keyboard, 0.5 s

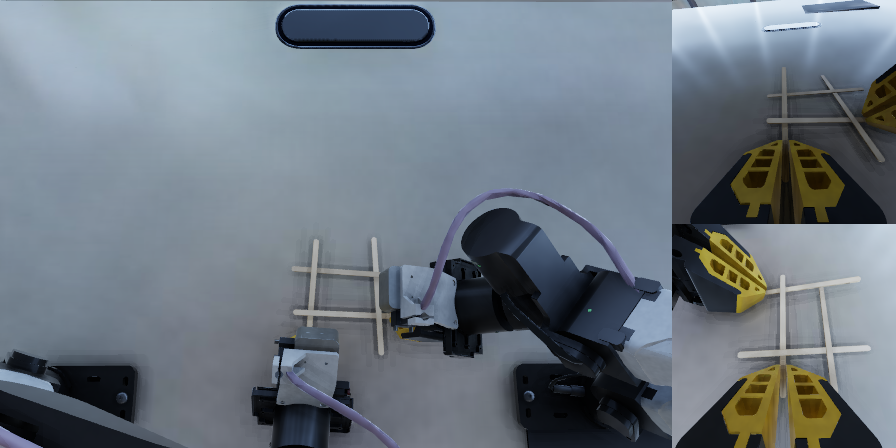R 82 684 94, -71 70 0, 2 2 100, 5. L -23 683 62, 4 49 87, 100 3 -7, 5. Camera 699, 1 96 28, 100 -1 0

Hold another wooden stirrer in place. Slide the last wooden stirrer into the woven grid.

R> d1 x5 L> d17 f1 q2 x5
